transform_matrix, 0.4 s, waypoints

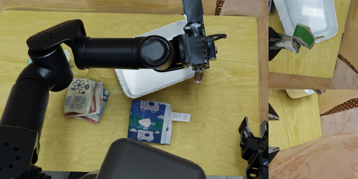R 330 -286 186, 81 14 -58, 16 -99 -1, 51. L 443 -54 279, 22 -19 -96, 43 -86 27, 9. Camera 149 39 1168, 15 6 -99, 36 -93 0
right matrix: 0.570 0.163 0.805 0.330 0.087 -0.987 0.137 -0.286 0.817 -0.008 -0.577 0.186; gripper: 0.051
left matrix: 0.877 0.426 0.221 0.443 0.468 -0.863 -0.191 -0.054 0.109 0.271 -0.956 0.279; gripper: 0.009

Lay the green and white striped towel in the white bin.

right matrix: 0.570 0.164 0.805 0.330 0.087 -0.986 0.139 -0.286 0.817 -0.009 -0.577 0.186; gripper: 0.050
left matrix: 0.810 0.540 0.229 0.494 0.571 -0.815 -0.099 -0.015 0.133 0.211 -0.968 0.218; gripper: 0.000
